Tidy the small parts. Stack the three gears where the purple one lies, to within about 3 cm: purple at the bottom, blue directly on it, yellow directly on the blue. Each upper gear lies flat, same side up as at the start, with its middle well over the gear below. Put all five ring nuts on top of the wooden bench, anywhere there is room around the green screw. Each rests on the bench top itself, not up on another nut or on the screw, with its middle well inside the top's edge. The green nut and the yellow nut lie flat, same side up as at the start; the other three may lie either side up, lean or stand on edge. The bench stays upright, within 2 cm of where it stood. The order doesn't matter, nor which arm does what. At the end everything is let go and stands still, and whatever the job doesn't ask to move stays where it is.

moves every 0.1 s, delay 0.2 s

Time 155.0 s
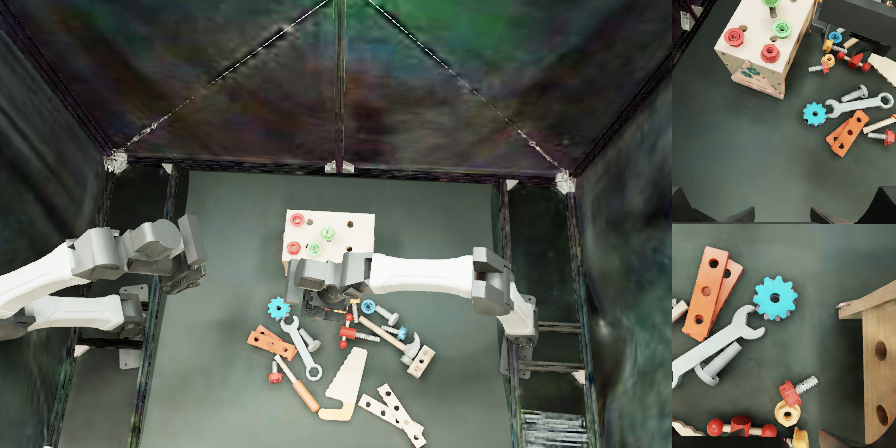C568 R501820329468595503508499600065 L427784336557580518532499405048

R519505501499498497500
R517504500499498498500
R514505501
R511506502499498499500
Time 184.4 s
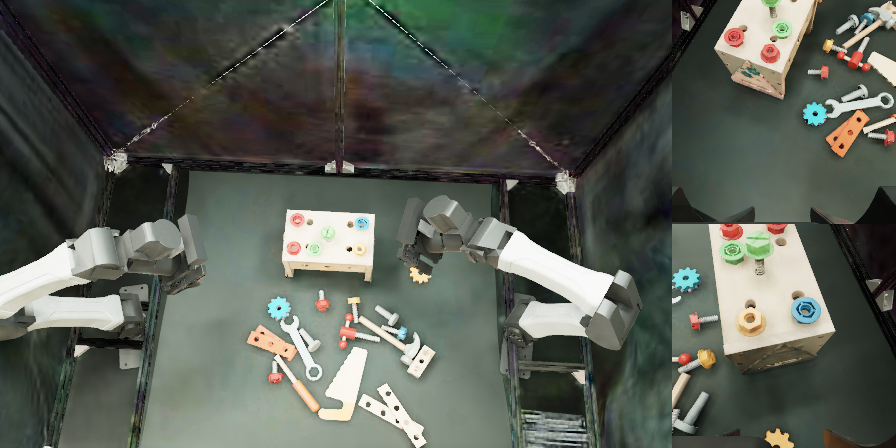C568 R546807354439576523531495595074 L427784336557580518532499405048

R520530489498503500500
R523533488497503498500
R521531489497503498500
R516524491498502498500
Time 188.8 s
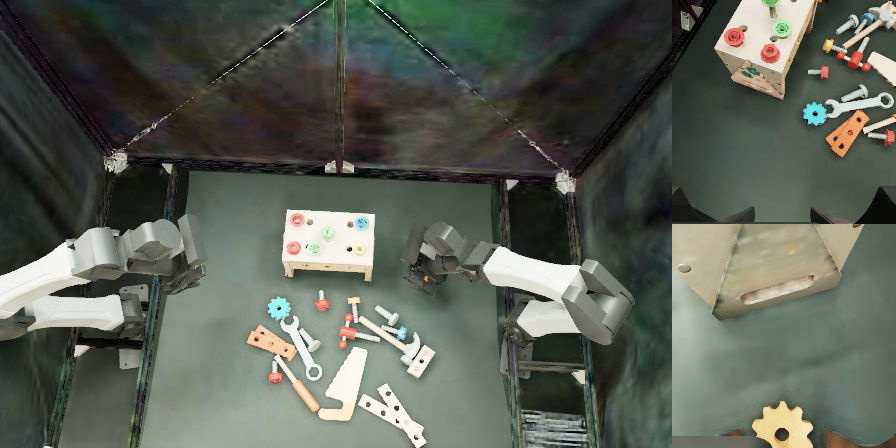C568 R553838352447583520536501593059 L427784336557580518532499405048

R498498501501500501460
R499499501501500501460
R499499501501500501460
R496488503503500504490
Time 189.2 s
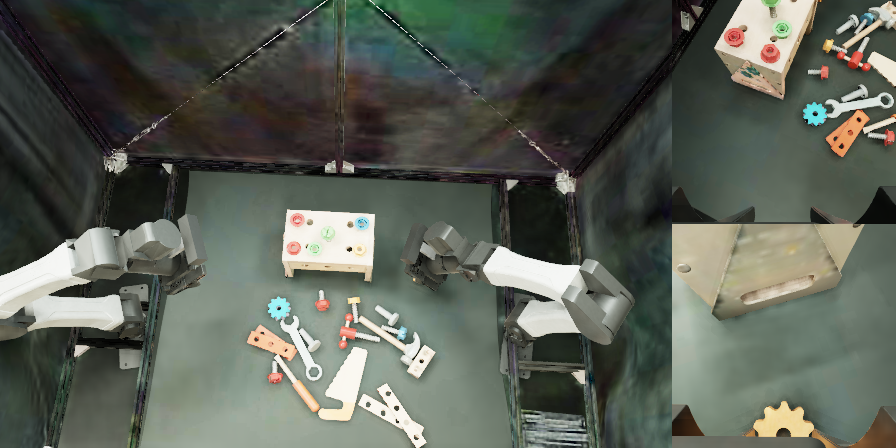C568 R553837352447583520536501593048 L427784336557580518532499405048

R494479504506500507490
R492463507510500512490
R491454508512500516490
R495467505509500511490
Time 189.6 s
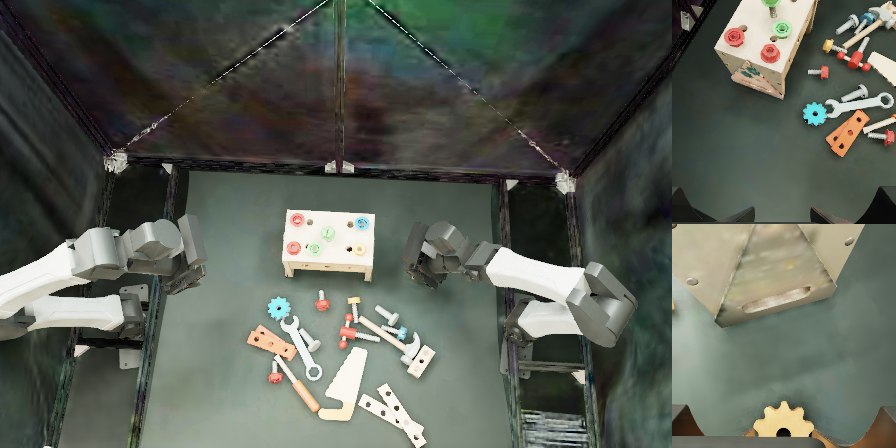C568 R551832353442578524536498593048 L427784336557580518532499405048

R498484502504500505490
R500497500
hold
hold
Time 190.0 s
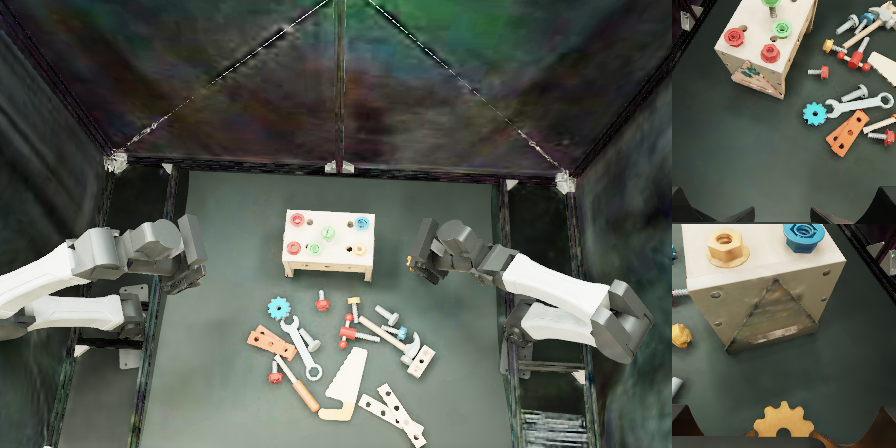C568 R549825355435570529536495593048 L427784336557580518532499405048

R492494493499499500490
R483489487
R476483479498498499490
R474483475497500498490
R480487479497502498490
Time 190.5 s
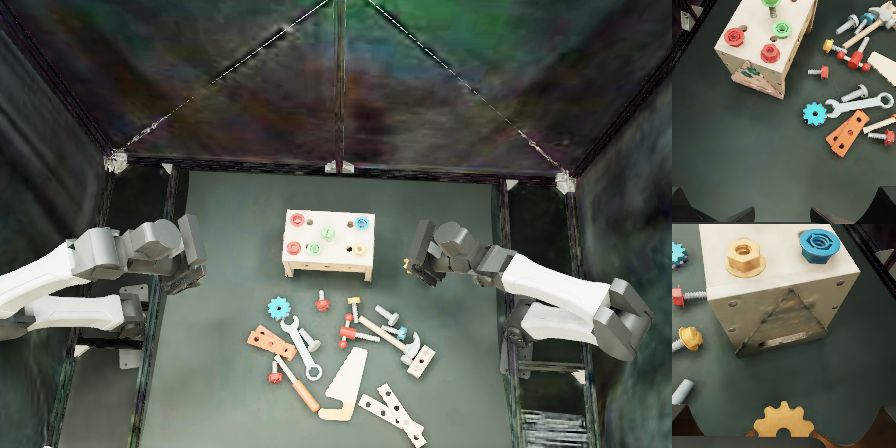C568 R545821350434570525531496595048 L427784336557580518532499405048

R479489480497502498490
R477490479497502497490
R473489476497501497490
R469490477498501497490
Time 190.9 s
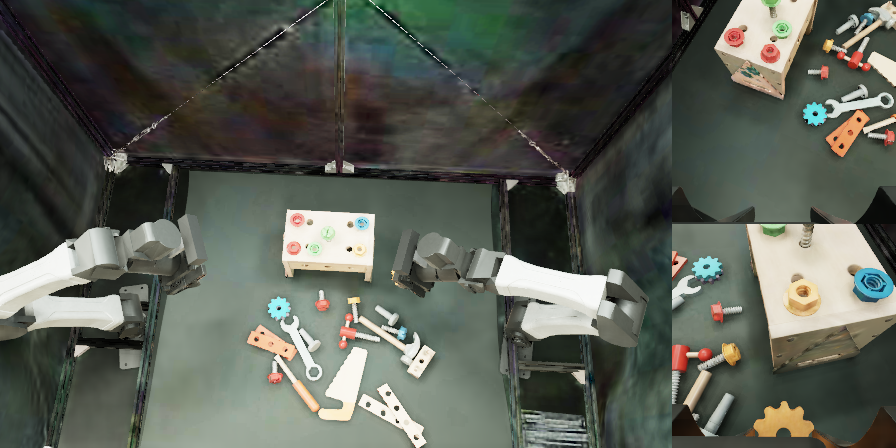C568 R537817342435573520527498596048 L427784336557580518532499405048

R467492479498501497490
R467494480498501496490
R466496483497501496490
R463498484497500496490
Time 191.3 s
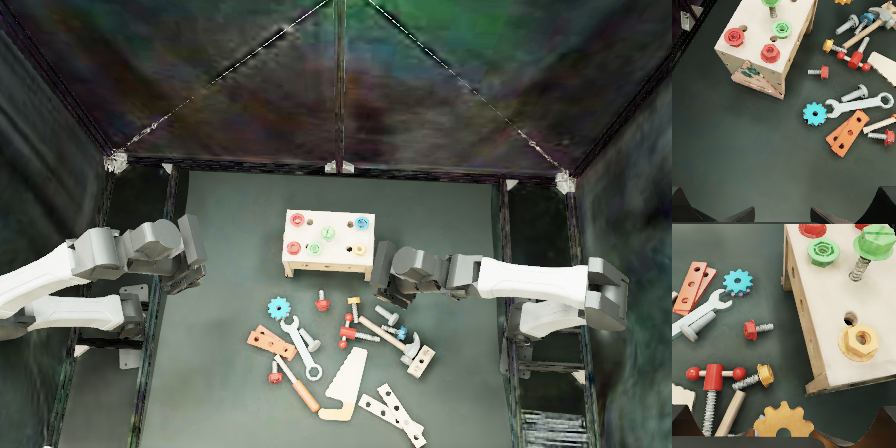C568 R525813334436576516523499597048 L427784336557580518532499405048

R462499486498500496490
R461502487498499496490
R460504489499499496490
R460505491499498496490
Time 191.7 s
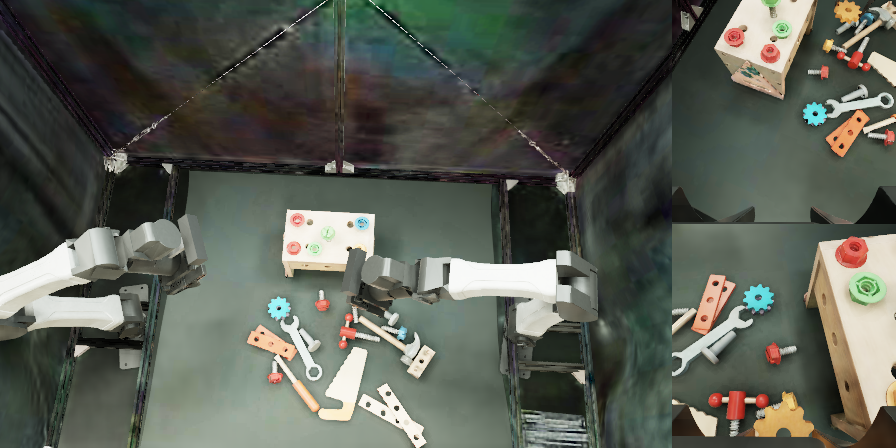C568 R512812329439578511520501598048 L427784336557580518532499405048

R460508492500498496490
R459510494500498496490
R460511494500498496490
R461513497500499497490
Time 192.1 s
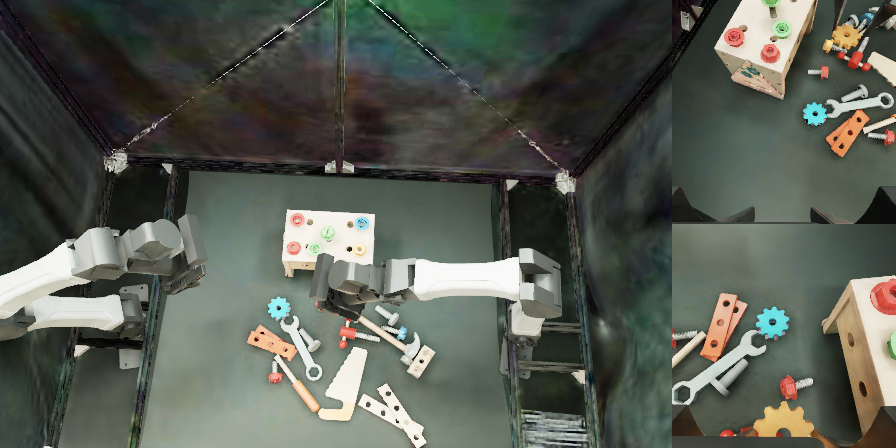C568 R498813327441580509517501599048 L427784336557580518532499405048

R460514498
R461515498
R462518499
R462521500
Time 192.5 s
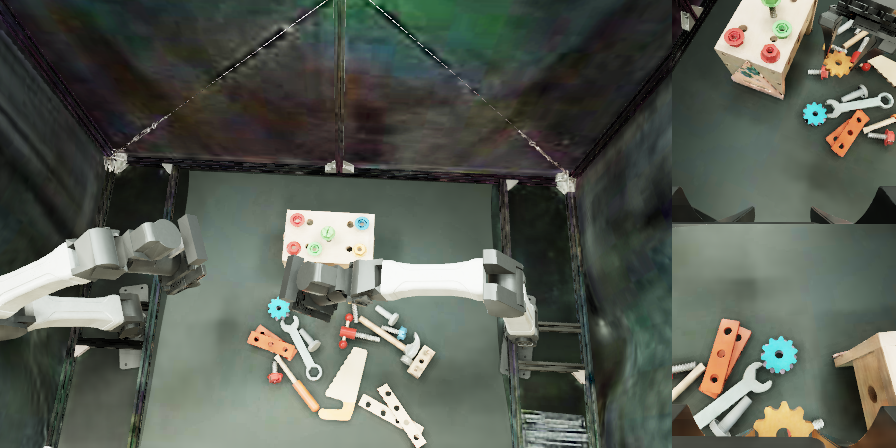C568 R484816328442581509516501599048 L427784336557580518532499405048

R468520501
R474522501
R479521501
R481520502
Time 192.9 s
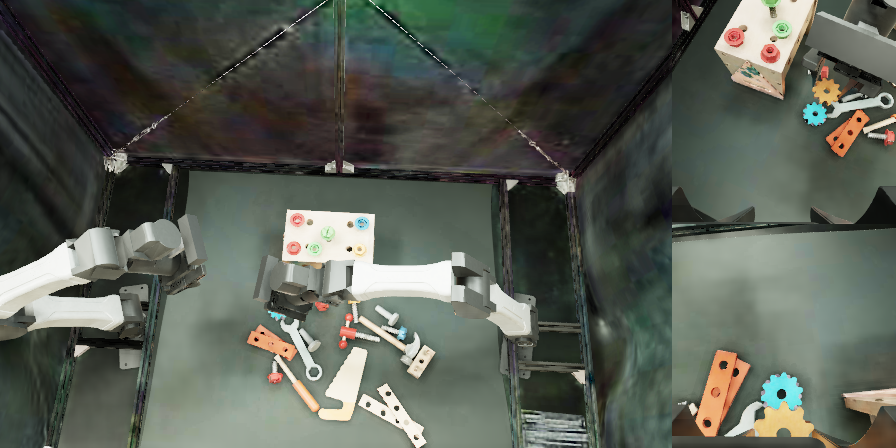C568 R472820328442581509516501599048 L427784336557580518532499405048

R488522502
R494522501
R497522501
R496518501
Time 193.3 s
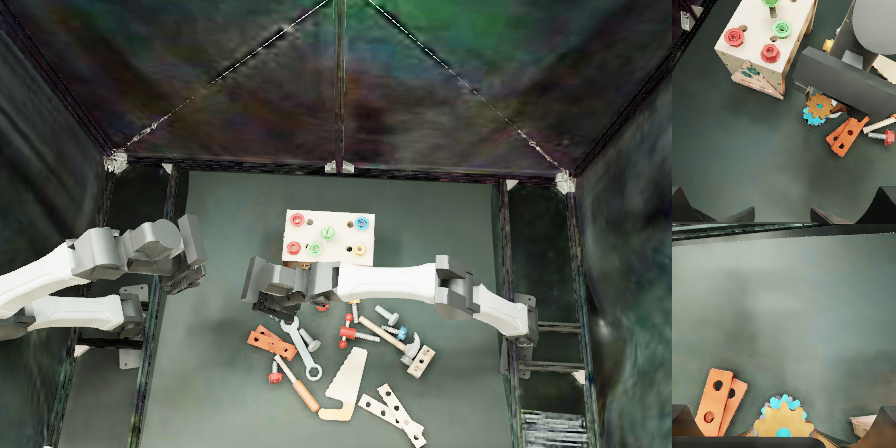C568 R467824329443581509516501599048 L427784336557580518532499405048

R498518501
R499519501
R500520501
R503523501500500497490
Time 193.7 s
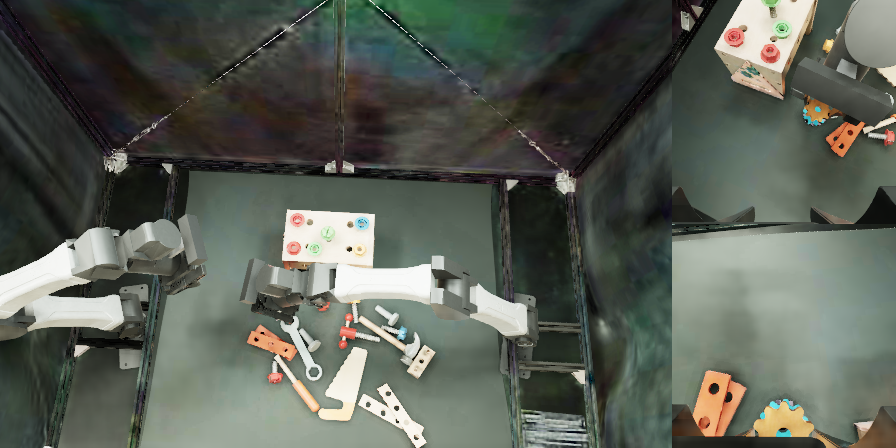C568 R466826329441581509516501599048 L427784336557580518532499405048

R505525501500500496490
R507526500500499494490
R509526500500500494490
R508524500500500494490
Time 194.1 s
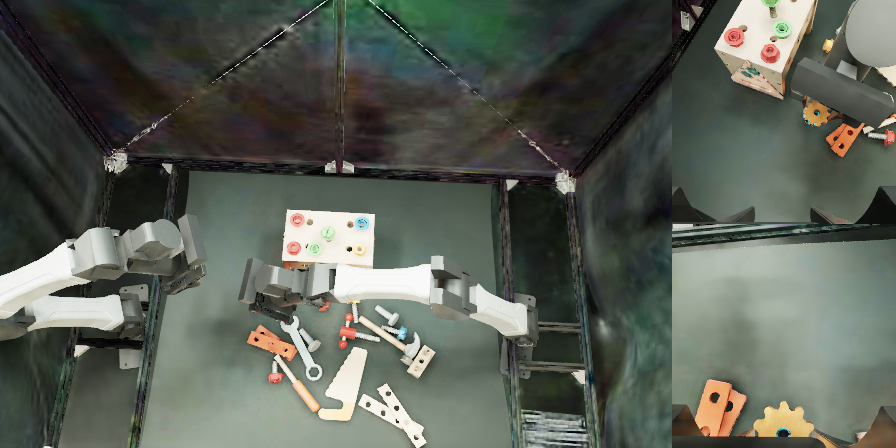C568 R464826329439579509516501599048 L427784336557580518532499405048

R508523500500500494490
R508523500500500494490
R508521500500500495490
R506515500500500496519
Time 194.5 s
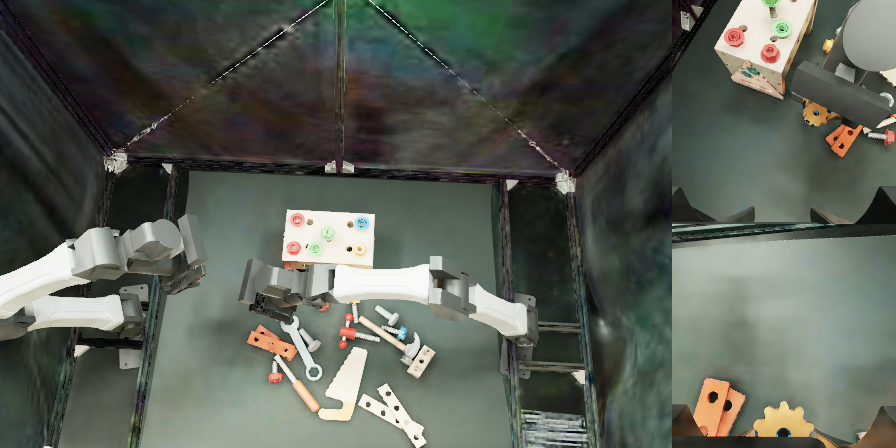C568 R465828329441580509516501599048 L427784336557580518532499405048

R502506500500500498519
R499499501500500500518
R499496500
R499495500
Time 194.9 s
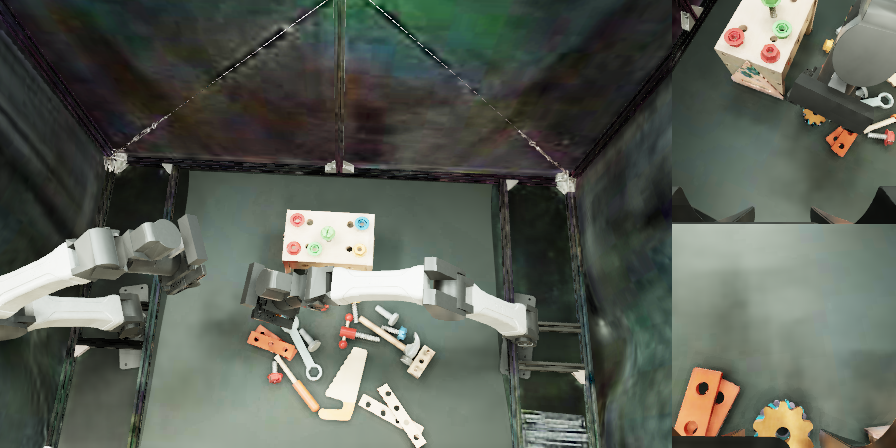C568 R467833329444583508516500599067 L427784336557580518532499405048

R499496500
R499496500
R498496500
R498496500
R498496500
R498495500
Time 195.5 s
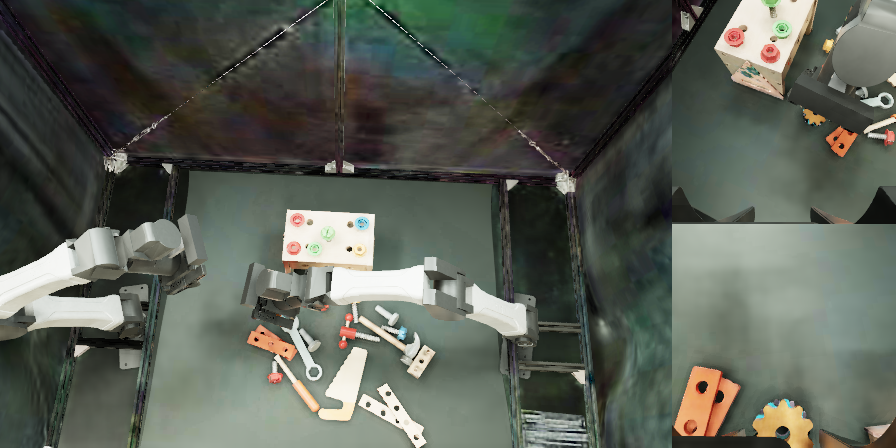C568 R467833329445583508516500599065 L427784336557580518532499405048

R498495501
R498495500
R498496500
R498496500
R498497500
R499497500
R500498500
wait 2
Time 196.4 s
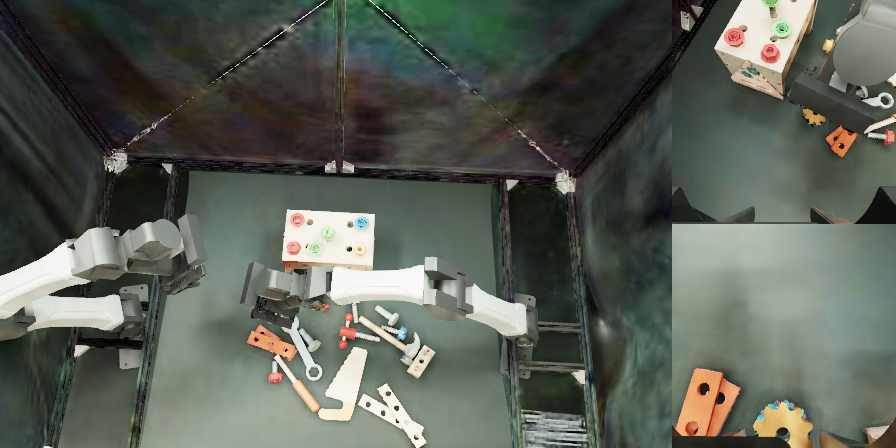C568 R466832329444582508516500599065 L427784336557580518532499405048

R499490500500500502500
R498481500500500504500
R497466501501500507500
R496451501501500510500
R496437500501500513500
R497430500501500514500
R499448500501500511500
R500470500501500506500
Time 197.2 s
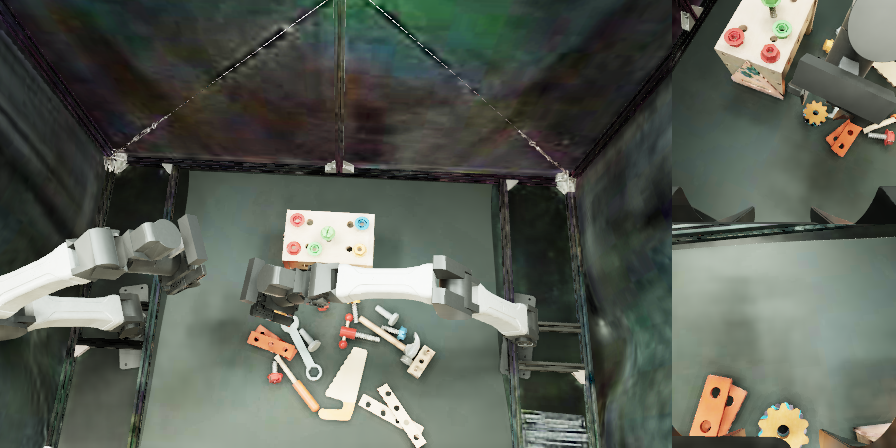C568 R465820329437577509516501599065 L427784336557580518532499405048

R501487500
R501495500
R501495500
R501495500
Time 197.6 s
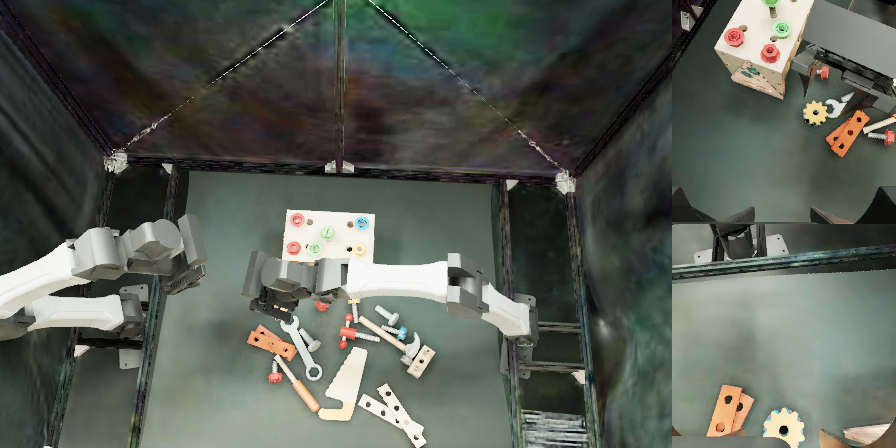C568 R465813329433574509515501599065 L427784336557580518532499405048

R501495500
R501495500
R501495500
R501495500
R501495500
R500496500
R500498500
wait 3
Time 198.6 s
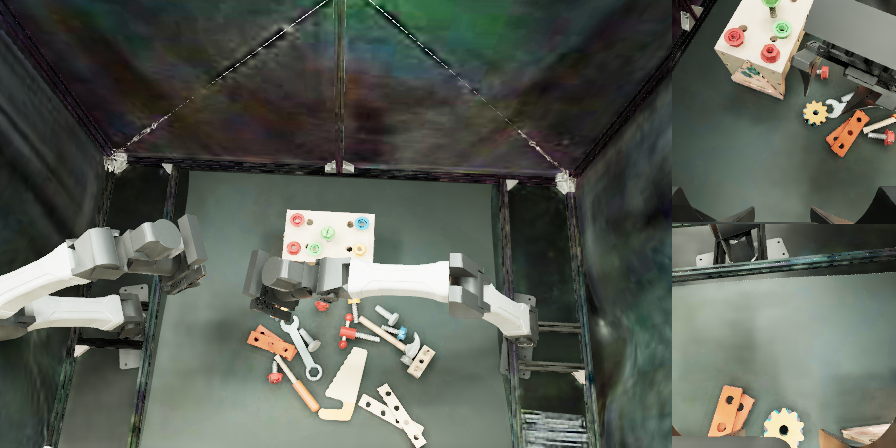C568 R465812329433573510515501599065 L427784336557580518532499405048

hold
hold
hold
hold
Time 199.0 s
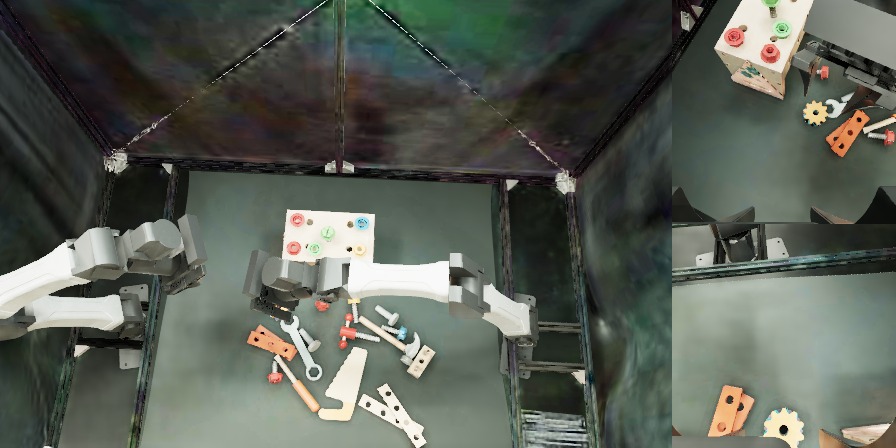C568 R465812329433573510515501599065 L427784336557580518532499405048

hold
hold
hold
hold
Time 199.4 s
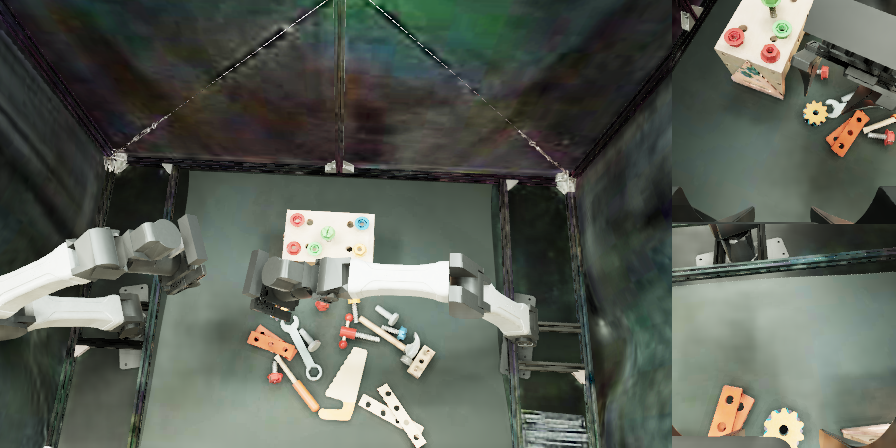C568 R465812329433573510515501599065 L427784336557580518532499405048

hold
hold
hold
hold
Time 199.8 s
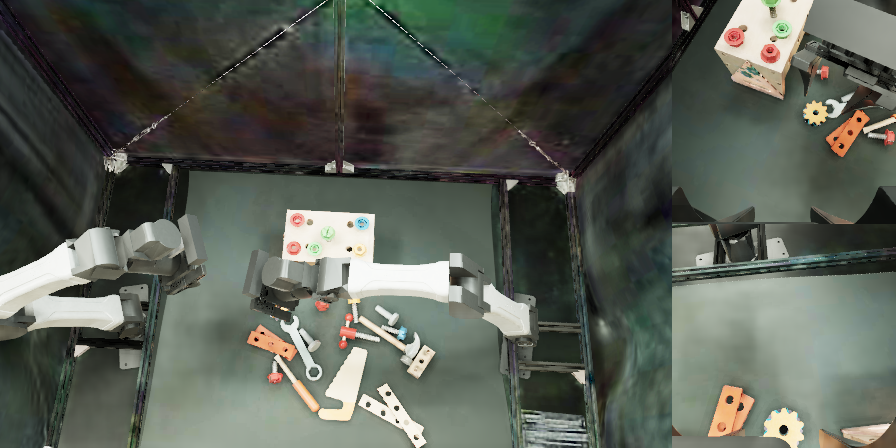C568 R465812329433573510515501599065 L427784336557580518532499405048

done
